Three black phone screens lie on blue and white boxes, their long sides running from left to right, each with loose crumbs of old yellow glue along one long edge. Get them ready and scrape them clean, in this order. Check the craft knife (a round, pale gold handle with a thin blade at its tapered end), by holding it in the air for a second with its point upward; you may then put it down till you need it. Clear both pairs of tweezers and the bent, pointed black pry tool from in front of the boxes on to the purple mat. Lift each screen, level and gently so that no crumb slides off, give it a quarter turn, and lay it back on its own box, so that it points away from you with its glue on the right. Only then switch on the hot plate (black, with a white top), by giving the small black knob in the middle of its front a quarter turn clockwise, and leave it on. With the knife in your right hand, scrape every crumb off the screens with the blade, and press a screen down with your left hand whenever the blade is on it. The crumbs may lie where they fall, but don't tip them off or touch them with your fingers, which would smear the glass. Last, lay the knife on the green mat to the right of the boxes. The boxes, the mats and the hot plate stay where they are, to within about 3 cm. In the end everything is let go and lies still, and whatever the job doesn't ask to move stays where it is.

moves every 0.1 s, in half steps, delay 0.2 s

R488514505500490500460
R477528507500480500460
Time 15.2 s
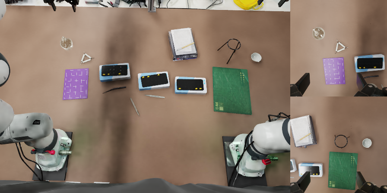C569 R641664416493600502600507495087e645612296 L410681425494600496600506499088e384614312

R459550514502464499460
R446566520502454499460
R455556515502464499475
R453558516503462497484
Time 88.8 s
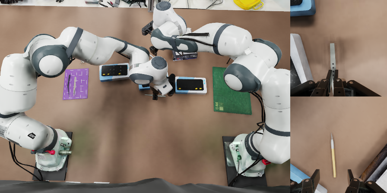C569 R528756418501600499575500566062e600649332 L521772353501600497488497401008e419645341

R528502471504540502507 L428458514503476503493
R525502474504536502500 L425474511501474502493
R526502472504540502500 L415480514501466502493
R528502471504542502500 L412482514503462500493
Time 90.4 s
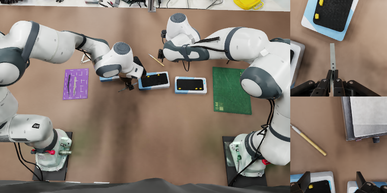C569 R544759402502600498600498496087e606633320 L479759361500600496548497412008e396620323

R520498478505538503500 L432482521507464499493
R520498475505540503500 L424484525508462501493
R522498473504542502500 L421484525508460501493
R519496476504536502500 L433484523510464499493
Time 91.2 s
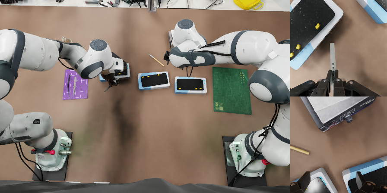C569 R552760394502600497591497459087e609628314 L455759365500600495577497436008e392613308

R520496475505540503500 L422488532508462501493
R517494477505538503500 L432488531508466501493
R519494476505540503500 L428490533510464499493
R520494475505542503500 L425490532510460499493
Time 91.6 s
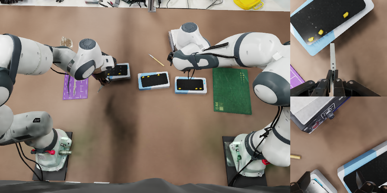C569 R556760390502600497582497443087e610625312 L443760367500600496587498451008e392612302

R516494479505536503500 L432490529508464501493
R517494477505538503500 L427490531508462501493
R519494476505542503500 L424492534508460501493
R516494481505538503500 L432492531508464501493
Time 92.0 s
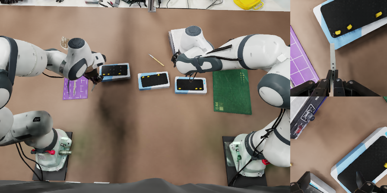C569 R560761386502600497570497428087e612623309 L431761369500600496595499468008e392611299

R517494480505538503500 L428494533507462499493
R517492477505540503500 L425496532507460499493
R514492480505536503500 L434494530507464499493
R519492476505542503500 L438510529508468501493
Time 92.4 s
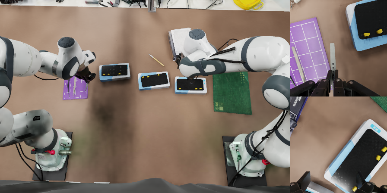C569 R564762382502600497555496416087e614621307 L419762372500600497599500486008e391611299

R522492473505548503500 L445526528508470501493
R527492470505552503500 L465548524506480500493
R528492468508554503500 L484568519504490499493
R517490477507538505500 L506558519502496496493
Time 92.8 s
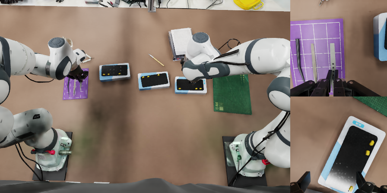C569 R568763378502600497535496407087e616619304 L408764374499600499600501503008e388611301

R519490479508538503500 L520554517501498492493
R522490479507542502500 L520546520501500492493
R517504486507536502500 L516532525
R509512492507524502500 L516522528
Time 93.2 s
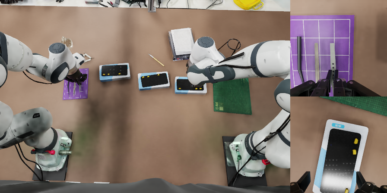C569 R573763373502600497513497401087e619617302 L406772373498600499600502507008e383613310

R503518500507514502500 L519514526
R497518505507510502500 L519508526
R492518509507510502500 L521506524
R489514512505508503500 L518504524
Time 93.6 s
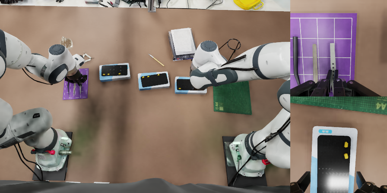C569 R576766369502600497501497400087e620617301 L405776373499600498600501508008e380615315

R486516514505506503500 L518506524
R485520516506504500500 L517508523
R486526517506502500500 L517510523
R484526519 L518510524
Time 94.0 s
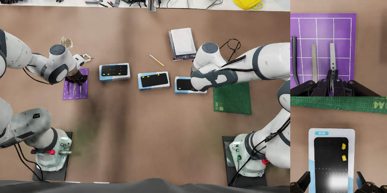C569 R577767368501600497498497400087e620617301 L405776373499600499600501507008e380615316

R484522519 L519510523
R486518520 L519508523
R486512520 L518506521503502497518
R484510521 L517504523503502497518
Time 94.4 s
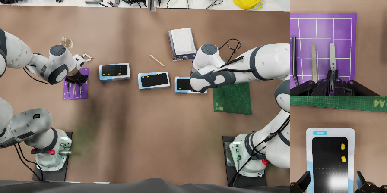C569 R577769368501600497498497400087e619618302 L405776373499600499600501508008e380615316

R484510521 L517504523503502497518
R487510519 L514504520502502499509
R489508515 L510506512
R492504512 L507504505
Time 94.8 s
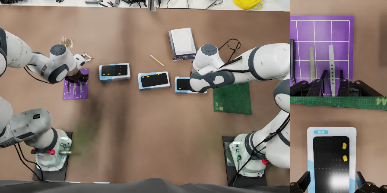C569 R576770369500600499497499400087e618618302 L407777375500600500600500507026e379616318

R494500508
R495498504
L497498500
R503498497 L497496500
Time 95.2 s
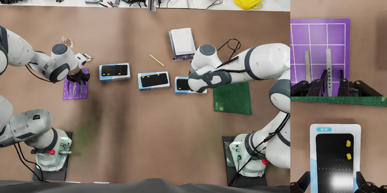C569 R575770371501600500497500400087e616619303 L408778376500600499600500507026e379617320

R503498497 L497496500
R505498496 L497496500
R505498496 L497496500
R505498496 L497496500
R505498496 L497496500
R505498496 L497496500
R505498496 L497496500
R502498496 L497496500
R502498496 L497496500
R502498496 L497496500
R500498497 L497496500
R500498497 L496498498
R500498497 L497498497
L497500497
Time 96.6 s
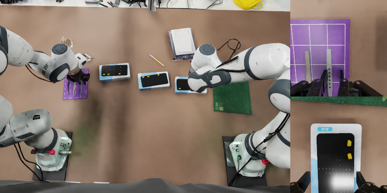C569 R575770371501600500497500400087e616619303 L408777376500600500600500507026e379617319

L499500496
L499500496
hold
hold
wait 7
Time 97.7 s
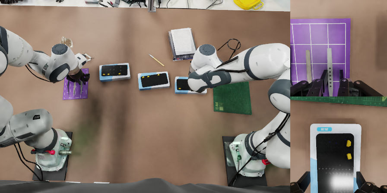C569 R575770371501600500498500400087e616619303 L408777376500600500600500506026e379616319

hold
hold
hold
hold
hold
